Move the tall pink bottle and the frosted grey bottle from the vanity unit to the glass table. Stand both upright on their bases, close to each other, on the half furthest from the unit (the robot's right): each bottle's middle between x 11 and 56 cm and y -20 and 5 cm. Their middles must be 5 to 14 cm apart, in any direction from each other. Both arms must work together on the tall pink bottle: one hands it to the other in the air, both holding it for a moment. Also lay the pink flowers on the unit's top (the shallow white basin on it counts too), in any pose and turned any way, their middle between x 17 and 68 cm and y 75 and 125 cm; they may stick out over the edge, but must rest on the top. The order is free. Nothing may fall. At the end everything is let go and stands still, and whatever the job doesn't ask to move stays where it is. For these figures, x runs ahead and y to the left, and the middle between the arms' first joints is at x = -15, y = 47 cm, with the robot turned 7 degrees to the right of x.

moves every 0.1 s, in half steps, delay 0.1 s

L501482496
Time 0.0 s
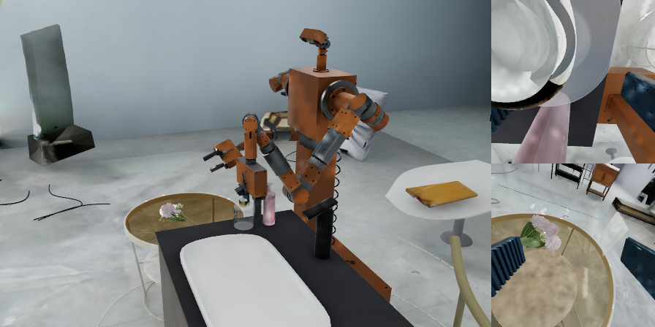C520 R449698786413538469457471585088e579676852 L501668591502600499464502593088e541658603

R504502499 L503466491
R503500497 L501462490
R503500499 L501466490
L502482494
R503502497
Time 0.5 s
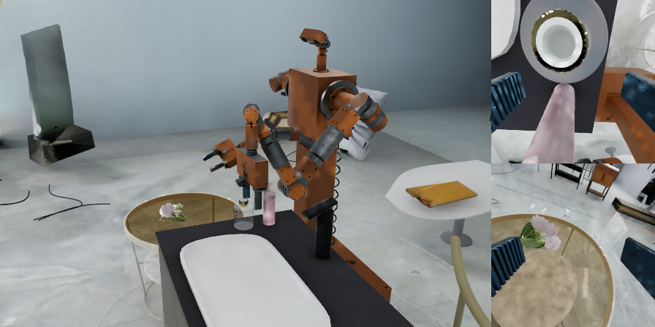C520 R449698786413538469457471585088e579676852 L501659589502600498463502593088e537653602

L503504499
L503504499
L503504499
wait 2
L497498497499502502500e502498494
L486486486495506507500e504490478
L475470474491512514500e507476456
L468454465487518519500e513464434
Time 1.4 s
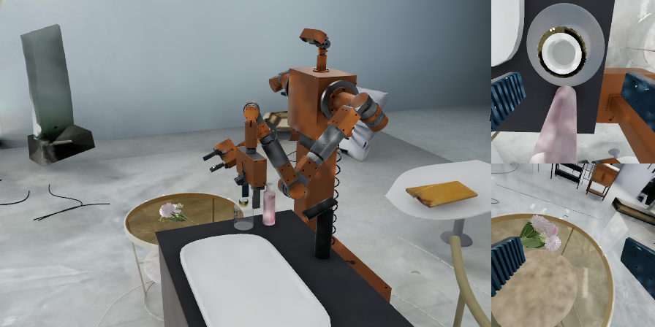C520 R449698786413538469457471585088e579676852 L499657588499600497467503594088e538651598

L464442464486522521500e520452420
L465434466486526521500e528440410
L474430472486528521500e536432405
L487434483488530517500e548424402
L505442493490530511500e559416402
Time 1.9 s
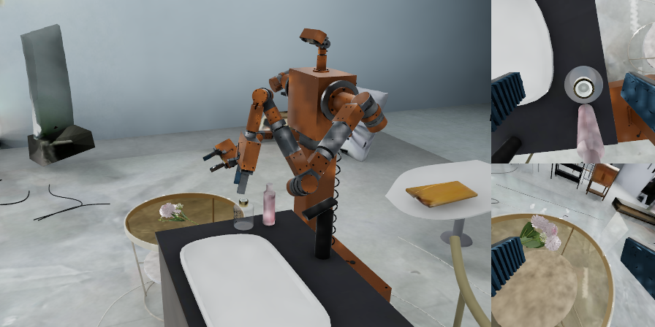C520 R449698786413538469457471585088e579676852 L490641581477597489491510599088e545636576

L521454501494528506500e566414411
L537466509498526499500e571412419
L552478516504522495500e576414430
L560486517505516493500e579420441
L566494517506512489500e574428452
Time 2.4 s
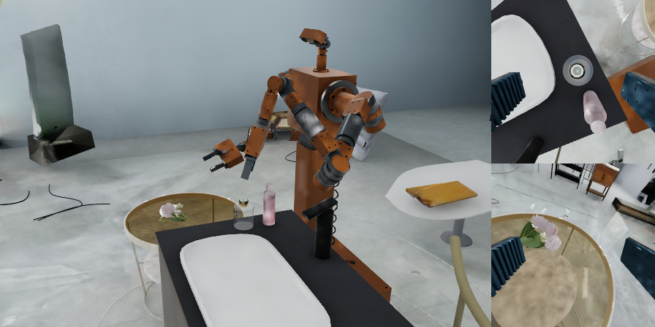C520 R449698786413538469457471585088e579676852 L498632585473596495517510598088e563614554

L565498521510510491500e570440464
L559500515509504493500e563452474
L547502511507502492500e545466482
L528500506504500495500e524480492
L510498501e510490497
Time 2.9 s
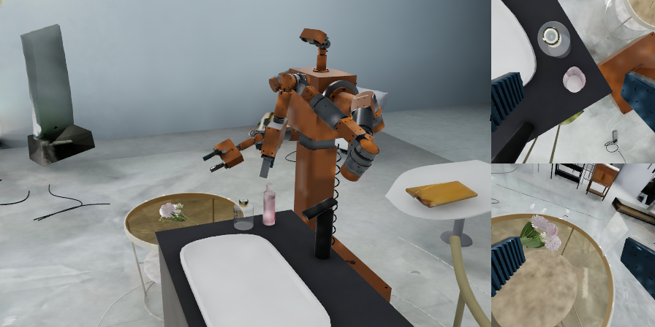C520 R449698786413538469457471585088e579676852 L513632590481598504524501597088e578601546

L500500500
hold
hold
hold
L503524497500500500478
L506548494500500500478
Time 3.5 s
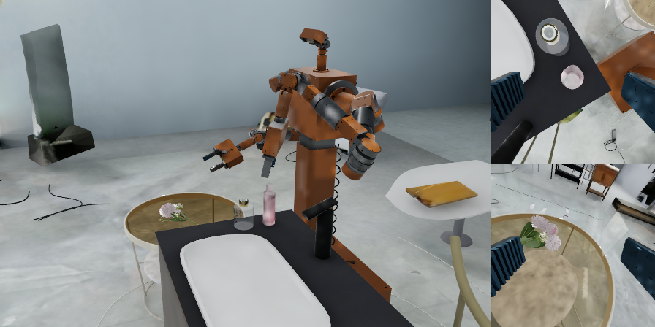C520 R449698786413538469457471585088e579676852 L514633591481598504524500597084e580601546

L510556495501500498486
L507558498e514548503
L504556499e509548503
L501556503
L502550501
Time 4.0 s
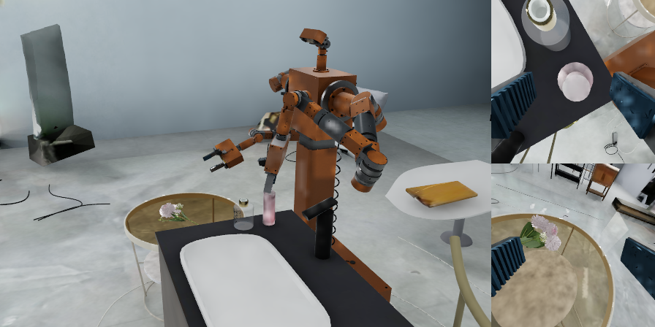C520 R449698786413538469457471585088e579676852 L515647589481598504523500597067e585610545

L502546501
L503524499500500500460
L504506499500500500460
L500502500500500500460
L500500500500500500460
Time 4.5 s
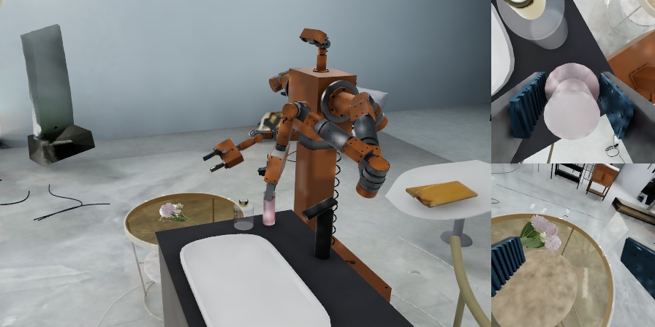C520 R449698786413538469457471585088e579676852 L515654590481598505524500597041e587614546

L500500500500500500462
L500500500500500500463
L500500500500500500463
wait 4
R502494484498496499500 L498472506500506500490
R506488466496492499500 L494444511500512500490
R508482448494486498500 L470440536499518502490
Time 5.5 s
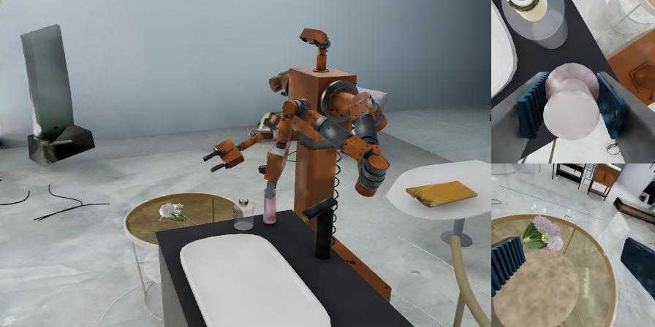C520 R449697784414538467455472585088e577677852 L515650590482598505526500596038e585612546

R509478433495482496500 L456446558499524502490
R509472421494480498500 L453472566500540500490
R510468412492478497500 L456496558500550500490
R511468410492478497500 L445510576502552501490e407538552
R511466410492478497500 L433514593500552500490e390544569
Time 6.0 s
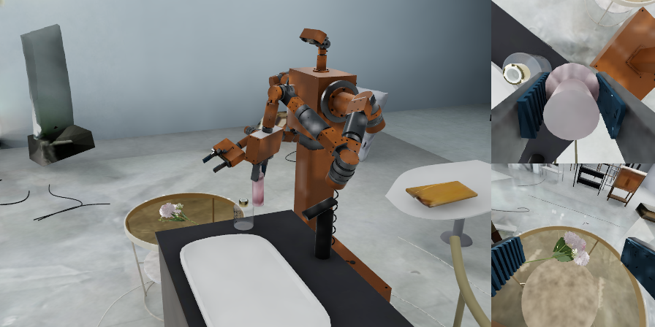C520 R452691763423539450440479577088e564680853 L504643605485598510558501582038e564611553

R512466409491478497500 L429516602500550500490
R509466410491476497500 L429516604502552501490
R511468410492476497500 L437514592502554501490
R511466410492478497500 L445512582500554500490e424522581
R512466409491478497500 L448512579500552500490e429524585
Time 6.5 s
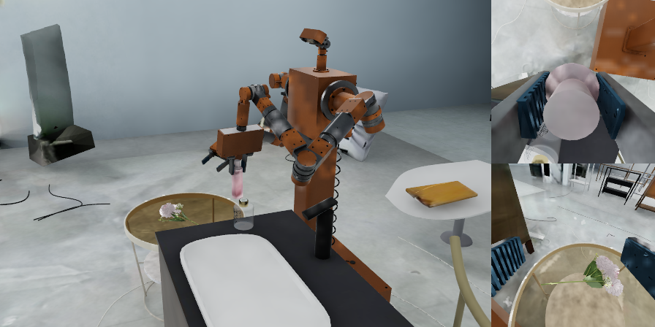C520 R456682738437537431423487563088e545685848 L486647630491598516590501543038e539618572

R510466408491478497500 L451516578503552499490
R511468410492478497500 L447520589500538500490
R512464409492478497500 L441524600500524500490
R511466410491478497500 L443528605500522500490e444518609
R511466410491478497500 L445530606500520500490e451522618
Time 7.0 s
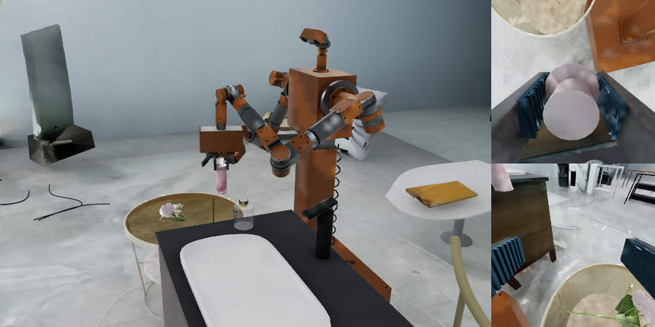C520 R460674714455534417411495546088e527688835 L471653653498598518600501508038e523620594

R508472424494480498500 L451530608503522499490
R507474434494484500500 L457530597501522498490
R507482451494488498500 L467524573500516500490
R507486464496492499500 L476516555500514500490e486512574
R502492482 L489508526500508500490e495516549
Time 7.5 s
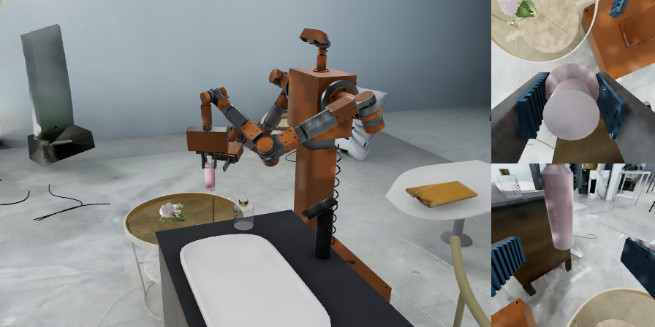C520 R462668696470529409405500532088e515688824 L459660677501598519599501490038e514621618

R501498496 L499502515
hold
hold
hold
R495506479500498500480
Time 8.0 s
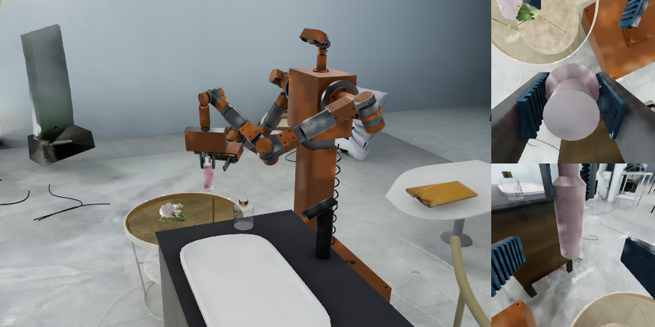C520 R463668695471529409405500531088e514688821 L458661679502598519599501487038e513623623

R493514459501498498480
R490516450501500498489
R490514445
R489514447
R489512454
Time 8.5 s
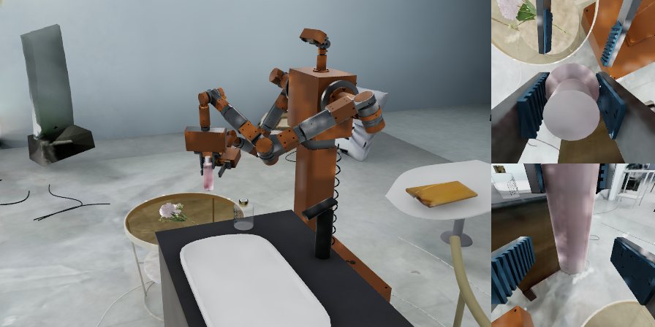C520 R460672684471530409405501530069e513688813 L458661679502598519599501487038e513623623

R489512460
R490510462
R495506479502500501460
R500502494502500501460
R501498498498500499460
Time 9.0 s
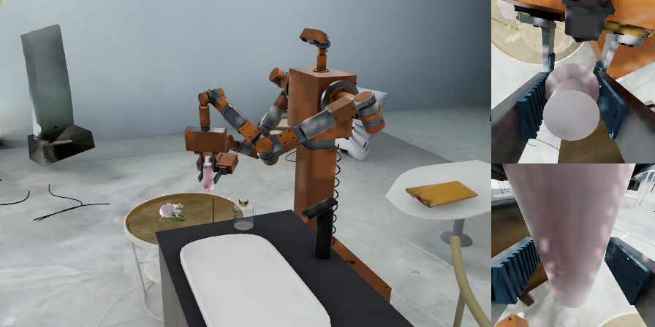C520 R457674675471530409405500530052e511687805 L458661679502598519599501487038e513623623

R500498500498500499460
R500500500500500500462
R500500500500500500462
R500500500500500500462
hold
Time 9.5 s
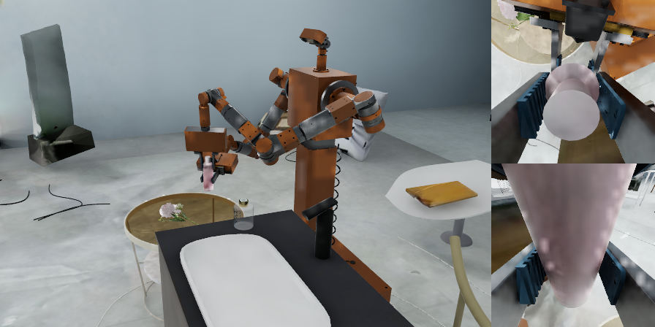C520 R457674675471530409405500530039e511687805 L458661679502598519599501488038e513623623

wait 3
L500500500500500500529
L500500500500500500529
L500500500500500500524
L500500500500500500512
hold
hold
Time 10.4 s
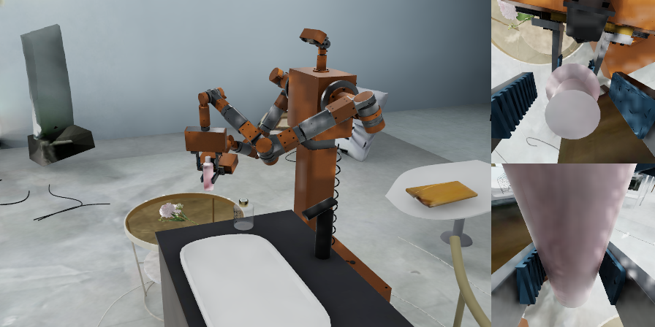C520 R457674675471530409405500530039e511687807 L458661679502598519599501488066e513622623

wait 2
R499512525 L504474495
R499522551 L506448489
R493536580 L510424472
R486542599 L517412453e497470486
R476544602502510501490 L523434423499498502522e506492466
R471542600502522501490 L533460403497500501522
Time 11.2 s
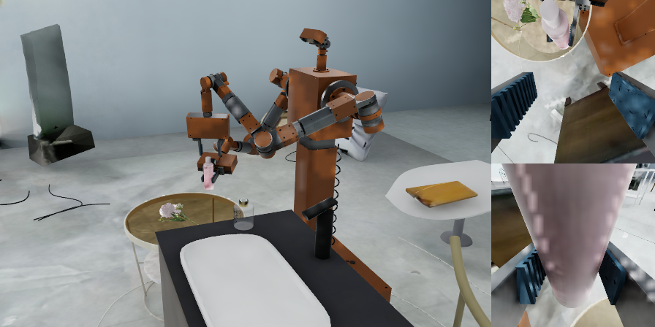C520 R455681693470529409405500531039e514687824 L462644671502598519599501487070e512617619

R469540604501522498490 L535478391498500499513
R467542609501520498490 L534490387
R462542612502522501490 L534490387e532522435
R465544611502522501490 L537492386e536522436
R465544609503520499490 L539496391497498501500
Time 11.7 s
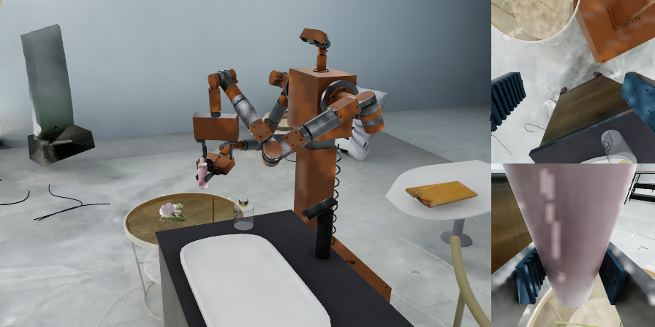C520 R446691721452529417414500550039e527685844 L471639642502598518599500487087e519619601

R465544611503520499490 L538496388
R464542612502520501490 L541502385
R466544611503520499490 L544506388
R465542611501520498490 L545510391
R465542611500520500490 L548512390
